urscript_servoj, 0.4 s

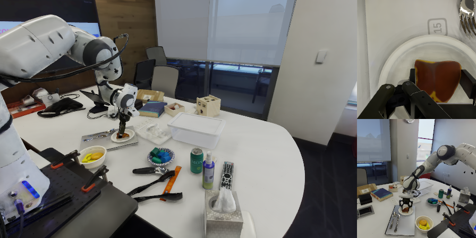R joints -4 65 23 -92 -8 141 55, 555 229 39, -27 24 -93, 66 75 0, 64. Camera -61 -624 649, 75 48 -46, 52 -85 -2
servoj([-0.0731, 1.1324, 0.3938, -1.5977, -0.1384, 2.4548, 0.9681])
rq_move(72)

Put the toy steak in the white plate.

servoj([-0.0678, 1.1415, 0.3909, -1.5850, -0.1496, 2.4544, 0.9528])
rq_move(186)
